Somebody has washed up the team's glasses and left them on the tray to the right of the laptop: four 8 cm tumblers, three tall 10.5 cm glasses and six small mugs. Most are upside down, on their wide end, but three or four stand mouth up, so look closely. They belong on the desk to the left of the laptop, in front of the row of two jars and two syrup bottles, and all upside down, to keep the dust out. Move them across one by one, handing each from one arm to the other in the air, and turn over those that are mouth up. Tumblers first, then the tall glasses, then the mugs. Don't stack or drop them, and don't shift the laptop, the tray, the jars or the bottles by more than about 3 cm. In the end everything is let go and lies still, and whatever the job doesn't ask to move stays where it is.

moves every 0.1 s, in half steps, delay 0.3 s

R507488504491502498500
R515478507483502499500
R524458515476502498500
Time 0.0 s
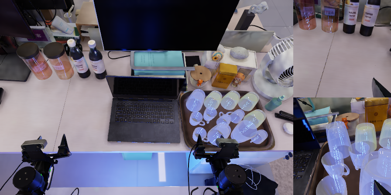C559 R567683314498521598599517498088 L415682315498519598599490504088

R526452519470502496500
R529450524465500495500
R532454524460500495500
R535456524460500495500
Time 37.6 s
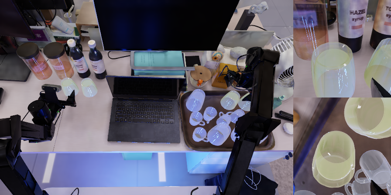C559 R606688365505600502555499416081 L411696376516525596599498484085

R504518511 L532488477503510503500
R502510510 L535490474502510501500
R504506508 L535488474503510503500
R502498507504500498460 L536488473503510503500
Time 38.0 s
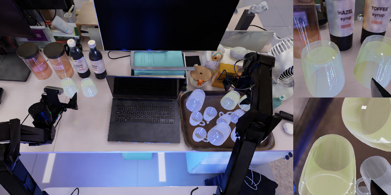C559 R607696364504600499554497416081 L415695372520525595598499479085

R502492507504500498460 L536488473503510503500
R502490504504500498460 L537488474504510501500
R502492504504500498460 L536488475504510501500
R502480504504500498460 L535488474502510501500
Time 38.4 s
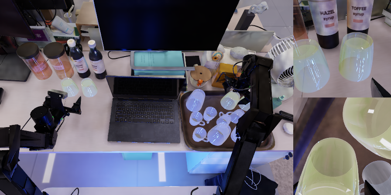C559 R607698365504600499555497416064 L421693367526525593596500473085

R502468504504500498460 L535486474503510503500
R499454502 L534492471502510501500
R493450496 L534496471502510501500
R477444486500500500490 L536492473502510501500
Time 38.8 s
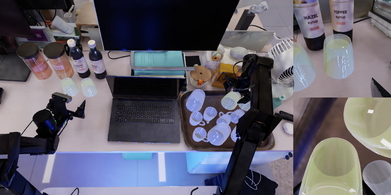C559 R607696365505600501555498416061 L428691362532523592594502467085

R465442479502500501490 L536490473502510501500
R454438477 L534492471502510501500
R447436479506500499490 L533496473500510503500
R444444477506500499490 L533496473500510503500
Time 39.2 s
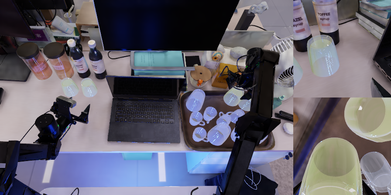C559 R606687364505600502555499416061 L434689356537523590592503461085

R445448475 L534494471502510501500
R444450477507500501490 L534496471500508500500
R441454474507502501490 L533496473502508501500
R438458474506502502490 L530496473500508503500
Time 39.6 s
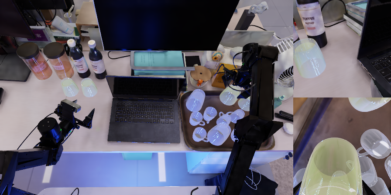C559 R596677360505600503556500417061 L441687350543522587589505455085

R437462479507502501490 L530496473500508503500
R435472478 L531496472502508501500
R433476478503500500490 L531498472500508500500
R432482482 L530494473502508501500
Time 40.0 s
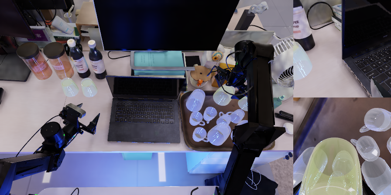C559 R585669355504600506557502418061 L447685345549521584586506449085

R431488479 L530494473500508503500
R431492477503502500490 L530496473500508503500
R433494481 L530500473500508503500
R433496483 L529500472500508503500
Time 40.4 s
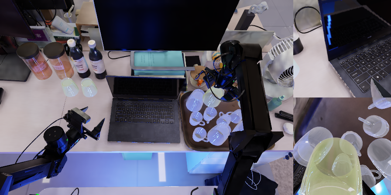C559 R571666350503600506558503419061 L454684339555520581582507443085

R430498484504502501490 L529498472502508501500
R430500484 L530496473502508501500
R430500484 L531496472502508501500
R432500482504502501490 L529496475500508503500
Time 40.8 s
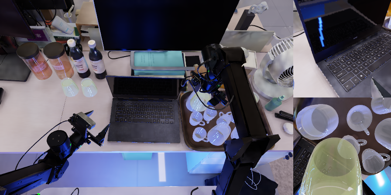C559 R557666346503600506559503419061 L460682333560520578578509438085

R432502482 L526498475499508502500
R432502482 L524498478499506502500
R432504482504502501490 L522500479500506503500
R433504481 L520500483
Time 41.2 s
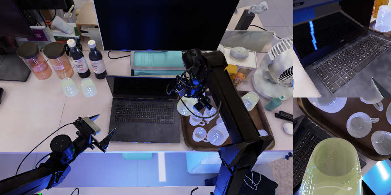C559 R543667342502600506560504420061 L466681327565519574573510433085

R433504481506502499490 L518500484499504502500
R432504482506502499490 L514500486500504500500
R432508482504502501490 L513502487
R432510482 L512500489502502501500
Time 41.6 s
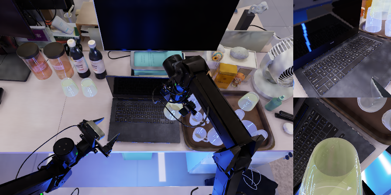C559 R530668337502600507561504421061 L471680323569519570570511429085

R430510484504502501490 L511496493502502501500
R430508481506502502490 L511498493
R432508482506502502490 L511500493500502500500
R436508486507502501490 L508498496
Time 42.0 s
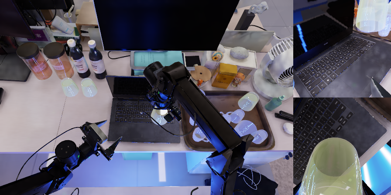C559 R516670333501600508562505422061 L473680320571519568567512427085

R441508487507502501490 L507498495500502500500
R452506489506502502490 L507498495
R458504491 L507498495
R465504495 L508500496500500500500
